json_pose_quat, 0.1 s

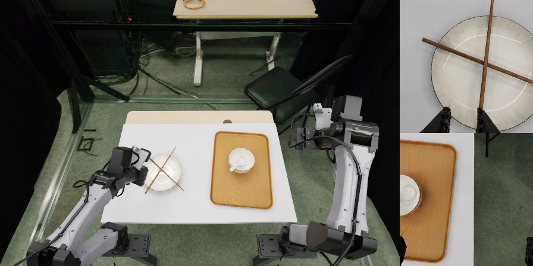R 273 -354 322, 48 2 -88, 0 -100 -2, 94. L 256 237 131, 53 -21 -82, -40 -92 -2, 23. Camera -142 -13 979, 56 3 -83, 1 -100 -3
{"right": {"position": [0.273, -0.354, 0.322], "rotation": [0.010, -0.969, 0.005, -0.248], "gripper": 0.094}, "left": {"position": [0.256, 0.237, 0.131], "rotation": [0.051, 0.934, -0.198, 0.294], "gripper": 0.023}}

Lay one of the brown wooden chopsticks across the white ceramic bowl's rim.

{"left": {"position": [0.262, 0.222, 0.125], "rotation": [0.070, 0.919, -0.212, 0.325], "gripper": 0.022}}
